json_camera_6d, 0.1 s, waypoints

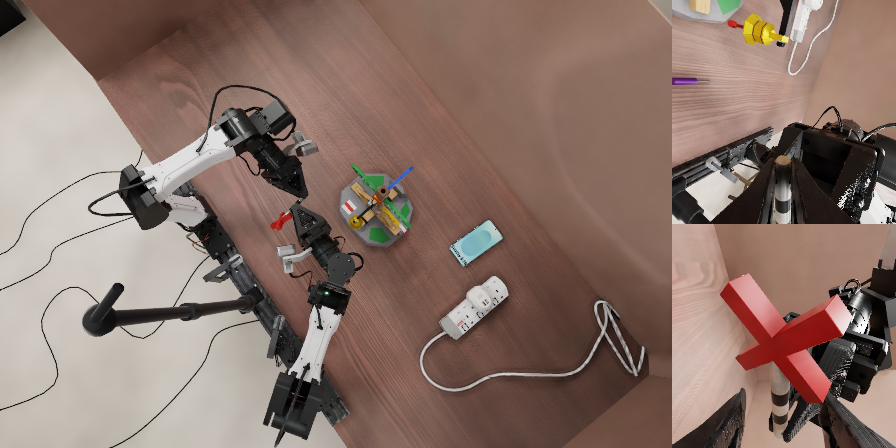R -91 -30 1148, -58 -80 16, 12 -28 -95, 40. L -78 -70 1158, 59 70 40, 48 10 -87, 10. Camera 1406, 0 -15 -99
{"right": {"position": [-0.091, -0.030, 1.148], "rotation": [-0.804, 0.534, -0.261, 0.122, -0.281, -0.952], "gripper": 0.040}, "left": {"position": [-0.078, -0.070, 1.158], "rotation": [0.646, -0.711, 0.279, 0.482, 0.096, -0.871], "gripper": 0.010}}

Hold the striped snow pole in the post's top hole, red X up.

{"right": {"position": [-0.093, -0.034, 1.149], "rotation": [-0.807, 0.531, -0.259, 0.122, -0.279, -0.952], "gripper": 0.040}, "left": {"position": [-0.077, -0.070, 1.158], "rotation": [0.645, -0.714, 0.274, 0.475, 0.094, -0.875], "gripper": 0.000}}
